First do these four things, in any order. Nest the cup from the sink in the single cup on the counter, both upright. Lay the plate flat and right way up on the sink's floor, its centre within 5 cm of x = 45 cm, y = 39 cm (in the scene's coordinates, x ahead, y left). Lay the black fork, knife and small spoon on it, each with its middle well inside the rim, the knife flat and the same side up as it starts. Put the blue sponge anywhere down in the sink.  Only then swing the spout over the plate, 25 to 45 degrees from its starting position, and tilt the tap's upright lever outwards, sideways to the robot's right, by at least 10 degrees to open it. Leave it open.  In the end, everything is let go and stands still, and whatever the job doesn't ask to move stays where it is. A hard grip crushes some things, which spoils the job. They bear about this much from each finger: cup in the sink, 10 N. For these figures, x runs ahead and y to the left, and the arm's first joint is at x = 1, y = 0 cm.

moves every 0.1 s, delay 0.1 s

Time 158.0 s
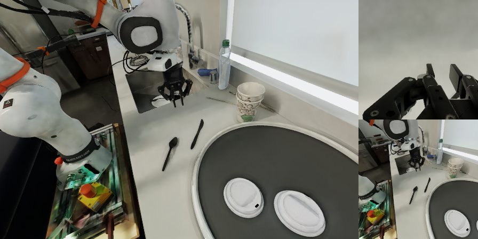C543 R481593367499600496598502519032e386465334

R536517444504543499505
R536518454503538499500
R532516469503528499500
R527514479502521499500
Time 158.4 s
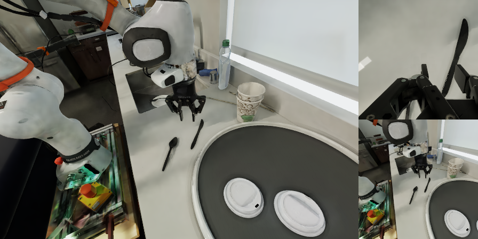C543 R488595349498600498598501479041e390465333

R519510490502513499500
R513506497502507498500
R509504501502504498500
R507502502503502498500
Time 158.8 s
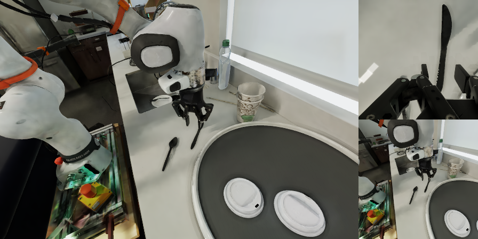C543 R493598343498600498593501463041e396466335

R506501502503502498500
R505502502503502498500
R504502500
R503502499
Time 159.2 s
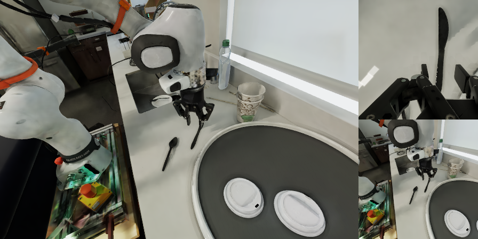C543 R494598344499600499592501461041e396466335

R501502499
hold
hold
hold
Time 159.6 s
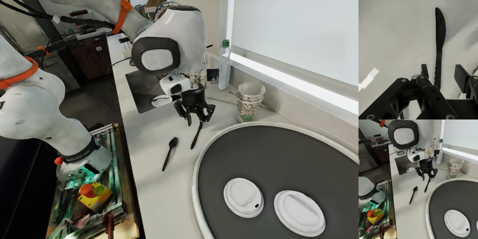C543 R495599343500600500592501461041e397467335

hold
hold
hold
hold
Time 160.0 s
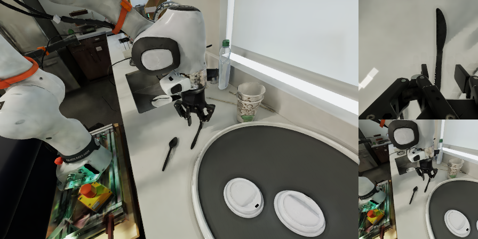C543 R495599344500600500592501461041e397467335

hold
R500505499500499500493
R500511498500499500493
R500518497500499500493
R499523497
R499523497
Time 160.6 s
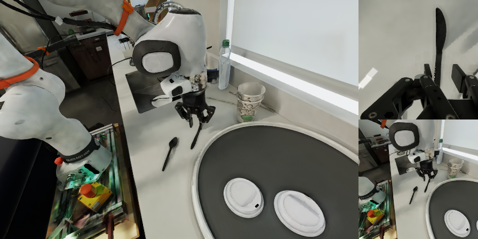C543 R495601343500600501593500462034e399467335

R499521498
R499517499
R499513499
R499510500
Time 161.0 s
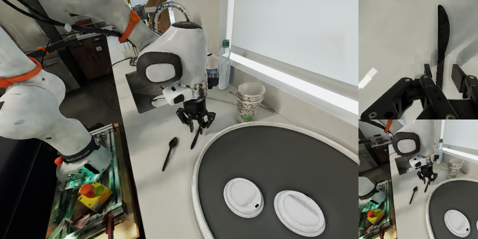C543 R495607343499600500593501462034e403468337

R498508500
R498507500
R498506500
R498505500
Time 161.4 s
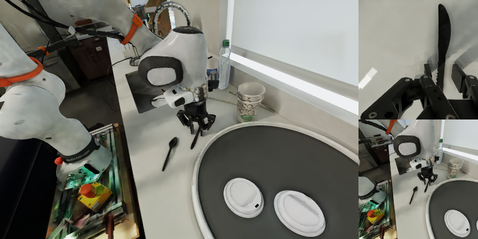C543 R495609343499600500593501462034e405468337

R498503500
R498502500
R498502500
R498501500500500500467
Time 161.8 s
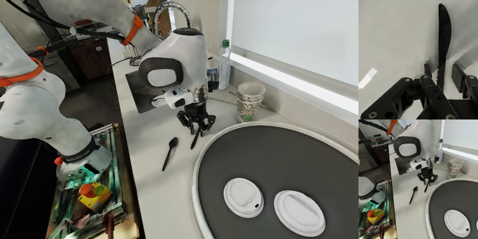C543 R495609343499600500593501462034e405469337

R498501500500500500467
R497502500500500500469
R496499500500500500478
R496500500500500500487
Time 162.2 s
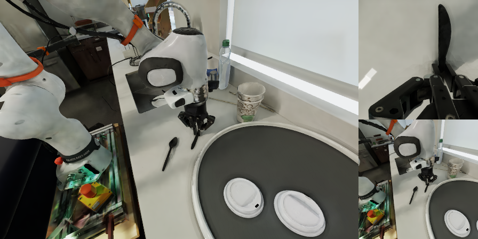C543 R496609343500600501593500462011e405469337

R495498500500500501492
R495498500500500501492
R495498500500500501492
R495498500
R495498500
R495498500
R495498500
R496498500
R497498500
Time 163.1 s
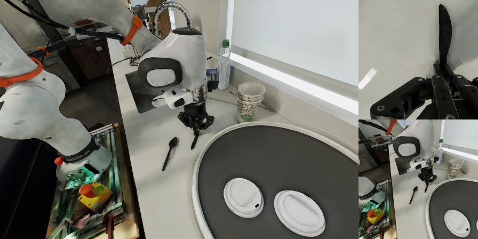C543 R495609343500600501593501462009e405468337

R499498500
R501498500
R502498500
R502498500
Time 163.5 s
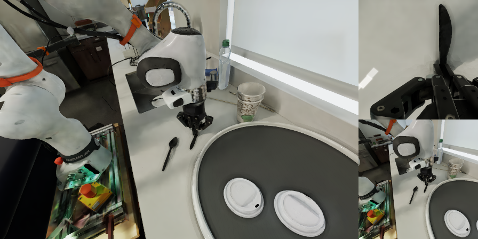C543 R494609343499600501593501462009e404468337

R502498500
hold
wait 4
R503493500
R504486500
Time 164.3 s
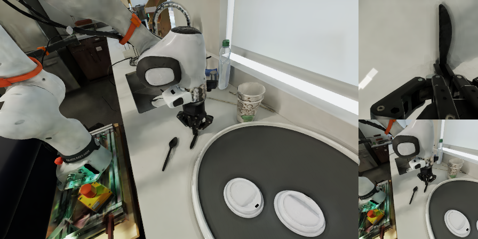C543 R494608343499600501593501462009e403468337

R504471504499497500492
R502459508499495499492
R487458527499483499492
R471461544500472499492
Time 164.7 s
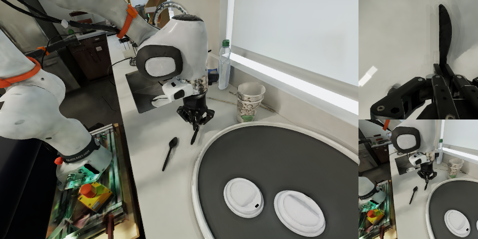C543 R495603343499600500593501464009e401467336

R456470561500461499492
R445479569500455499492
R443487574500452499492
R444492575500451499492
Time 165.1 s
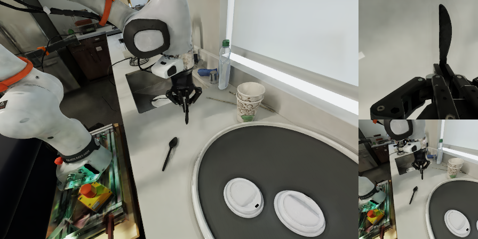C543 R485592362499600500600501502009e388465334

R451497577501452499492
R457501579501454500492
R462505581501455500492
R465507585501456501492
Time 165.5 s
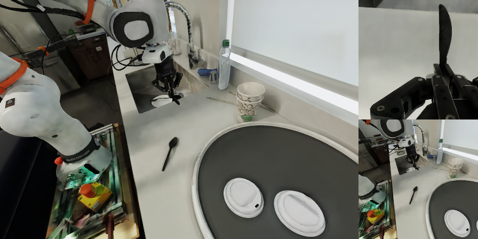C543 R471590386500600498587501549009e381465334

R468509588502456501492
R472510592502456502492
R475517594502457502492
R476523595502458502492
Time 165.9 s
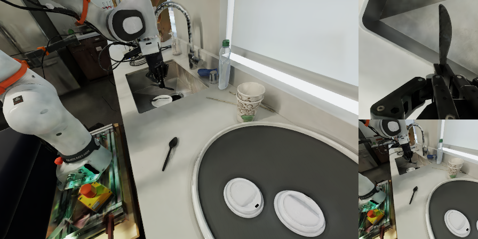C543 R459589409501600498557501582009e383465338

R478537593502461503492
R479549590501463503492
R482564582501468502492
R485575576500471502492
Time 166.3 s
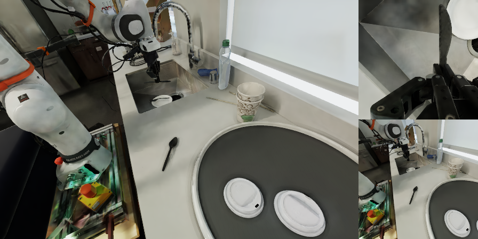C543 R449596434501600499521501598009e392468350

R487584567500476501492
R489589562501479501492
R491586555501483501492
R492580550501485501492
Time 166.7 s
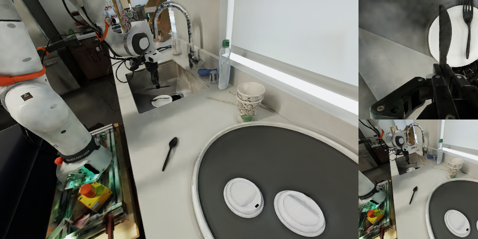C543 R443616451501600498497502600009e405476368

R495567542501488501492
R497557536501490500492
R501546527502492499492
R502539520502494499492
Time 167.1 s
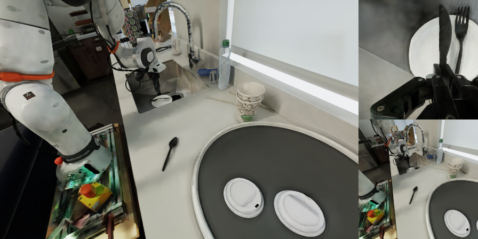C543 R440634461499600498486502599009e413487381

R503532513501496499492
R504527509501497499492
R504523508
R503520507502498498492
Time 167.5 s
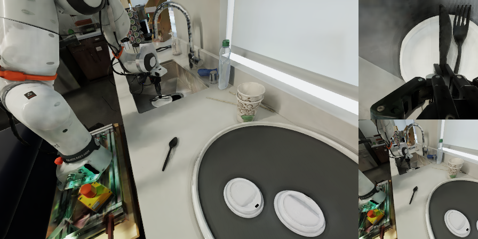C543 R440641463498600498483502599009e415492386

R502518506
R502517506
R502514505501499499514
R502513505501499499509
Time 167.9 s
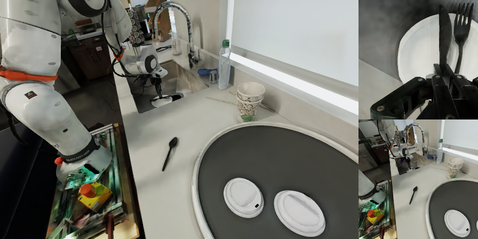C543 R440643464499600499483501598009e415494387

R502512505501499499509
R502511504
R501511504
R501511504
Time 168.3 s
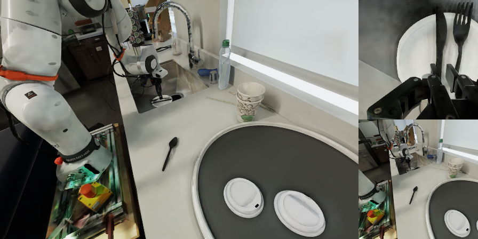C543 R440643464499600499483501598017e416495387

R501510504
R501508503
R501504502
hold
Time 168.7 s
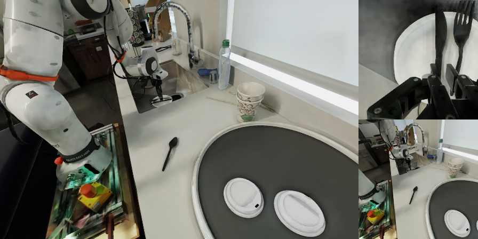C543 R440646464499600499482501598017e416496389

hold
R500498500
R500498499
R499498498
